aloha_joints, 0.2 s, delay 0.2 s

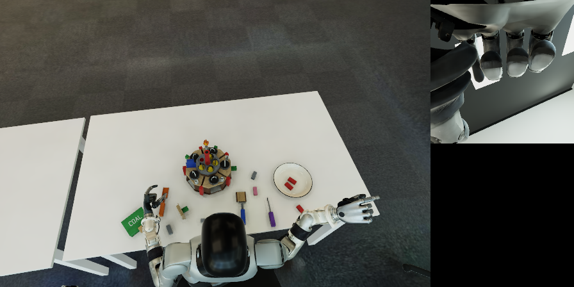R joints -8 -27 -46 -14 -82 42 -17, 154 -488 342, 41 -91 -2, 41 20 -89, 50, tips -15 -66 138, -16 -129 135, 2 -82 86, 16 -84 82, 28 -86 76. L joints 17 19 20 -4 -14 2 -10, 297 258 116, 71 -69 15, 70 71 -5, 48, tips 13 67 138, 11 128 135, 17 82 84, 30 83 78, 44 87 71. Camera -136 10 1121, 56 0 -83, -2 -100 -2
[0.296, 0.327, 0.346, -0.078, -0.248, 0.035, -0.183, 0.63, 0.013, 0.067, 0.138, 0.011, 0.128, 0.135, 0.017, 0.082, 0.084, 0.030, 0.083, 0.078, 0.044, 0.087, 0.071, -0.144, -0.478, -0.796, -0.250, -1.431, 0.740, -0.297, 0.65, -0.015, -0.066, 0.138, -0.016, -0.129, 0.135, 0.002, -0.082, 0.086, 0.016, -0.084, 0.082, 0.028, -0.086, 0.076]

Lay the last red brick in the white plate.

[0.296, 0.327, 0.346, -0.078, -0.248, 0.035, -0.183, 0.62, 0.013, 0.067, 0.138, 0.011, 0.129, 0.135, 0.017, 0.082, 0.084, 0.030, 0.083, 0.078, 0.044, 0.087, 0.071, -0.100, -0.513, -0.786, -0.273, -1.447, 0.699, -0.277, 0.70, -0.015, -0.066, 0.138, -0.016, -0.129, 0.135, 0.002, -0.082, 0.086, 0.016, -0.084, 0.082, 0.028, -0.086, 0.076]
